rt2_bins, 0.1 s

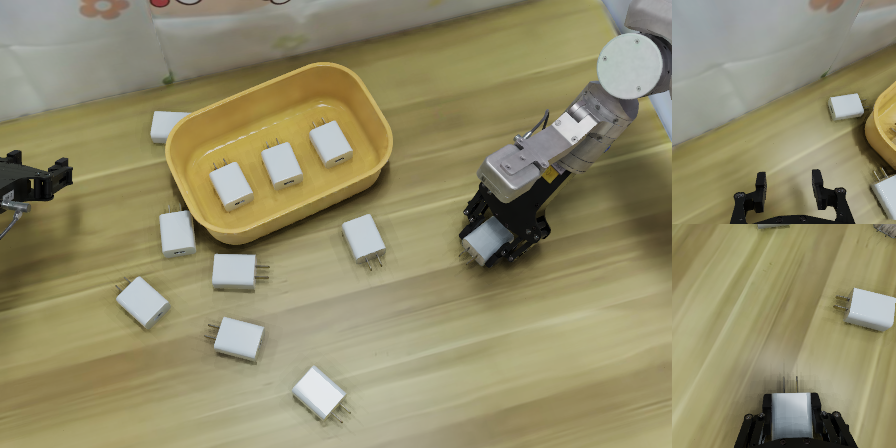R 401 -219 20, -24 57 -79, 92 38 0, 36. L 582 233 107, 63 -30 -72, -44 -90 0, 45. Camera 119 36 842, 39 -11 -92, -28 -96 0

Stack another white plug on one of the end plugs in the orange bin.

0 130 130 139 127 127 126 254 128 128 128 128 128 128 90
